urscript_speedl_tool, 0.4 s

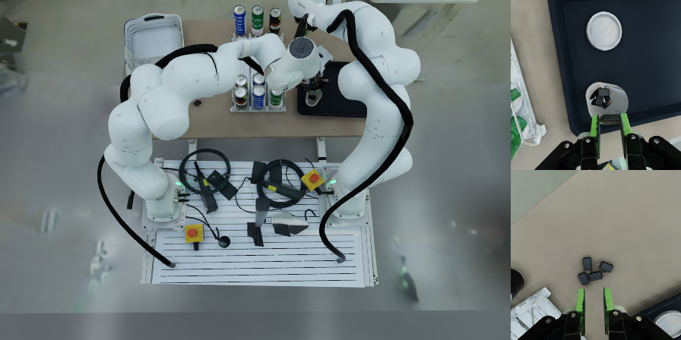R 220 1067 906, 0 100 0, 83 0 -55, 21. L 233 1032 596, 28 95 15, 96 -27 -10, 28. Camera 1151, 0 97 24, 100 0 0

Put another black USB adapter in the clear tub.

speedl(in_tool([0.000, 0.000, 0.000, 0.00, 0.00, 0.00]), a=5) # right
rq_move(190) # right
speedl(in_tool([-0.004, 0.006, 0.028, -0.01, 0.00, 0.05]), a=5) # left
rq_move(254) # left
